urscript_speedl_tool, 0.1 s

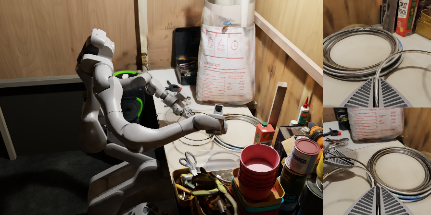R 283 1037 1341, 19 63 75, 97 0 -25, 4. L 215 1167 1564, 79 54 -29, -34 0 -94, 7. Base. Camera 1237, 0 56 83, 100 0 0

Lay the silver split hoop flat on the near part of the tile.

speedl(in_tool([0.000, 0.000, 0.000, 0.00, 0.00, 0.00]), a=5) # right
rq_move(255) # right
speedl(in_tool([-0.101, 0.072, -0.033, -0.08, -0.04, 0.06]), a=5) # left
rq_move(255) # left
set_base([0.000, 0.000, 0.00])
